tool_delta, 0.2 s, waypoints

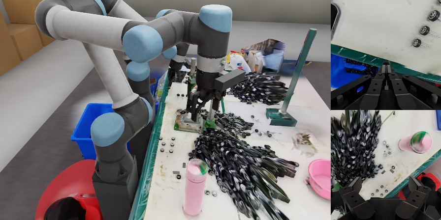R 124 424 557, 2 100 -2, -77 0 -64, 85. L 29 691 1210, -28 96 -7, 24 0 -97, 2. Camera 751, 0 59 81, 100 0 0

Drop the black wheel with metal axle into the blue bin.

R500500500 L499500491500501500498
